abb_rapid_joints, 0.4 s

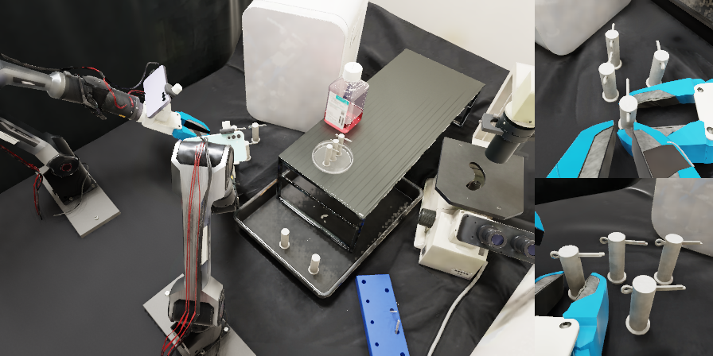R joints 39 120 -39 -16 -54 141, 367 107 16, 58 71 -39, 77 -64 -1, 29. L joints -4 69 -22 89 -19 64, 340 129 74, 66 -41 -63, -53 -85 -1, 13. Camera -108 -562 904, 44 44 -79, 71 -71 0
T_ROB_R: MoveAbsJ [38.7,119.6,-38.9,-16.2,-54.3,140.6], vmax, fine, tool0;
T_ROB_R: g_MoveTo 28.5;
T_ROB_L: MoveAbsJ [-4.5,68.7,-21.5,88.6,-18.7,64.1], vmax, fine, tool0;
T_ROB_L: g_MoveTo 13.4;

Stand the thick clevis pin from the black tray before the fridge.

T_ROB_R: MoveAbsJ [37.2,111.0,-31.0,-17.9,-53.8,140.7], vmax, fine, tool0;
T_ROB_R: g_MoveTo 29.7;
T_ROB_L: MoveAbsJ [3.1,61.5,-17.5,86.9,-27.8,83.6], vmax, fine, tool0;
T_ROB_L: g_MoveTo 13.8;
